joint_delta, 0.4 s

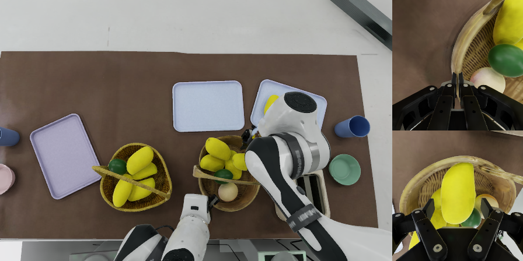R joints 15 8 2 -111 12 102 94, 469 -198 110, -33 10 -94, -93 -19 31, 79. L joints 22 -17 -83 -137 -27 151 -80, 323 -60 75, 22 -24 -95, 64 -70 33, 6. Camera 454 -4 851, 16 -2 -99, 0 -100 2

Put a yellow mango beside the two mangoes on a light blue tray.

R507496501449505550494499 L500500500500500500500494
